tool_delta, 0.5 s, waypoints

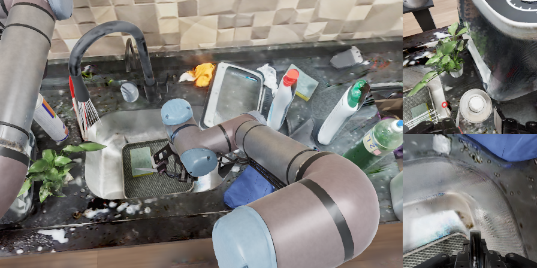R -34 1020 348, 8 98 -20, -21 -18 -96, 16. L -457 748 505, -9 93 -37, -97 0 25, 50. Camera 1003, 0 90 44, 100 0 0

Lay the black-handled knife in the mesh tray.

R445463608498500462484 L500500500500500500501
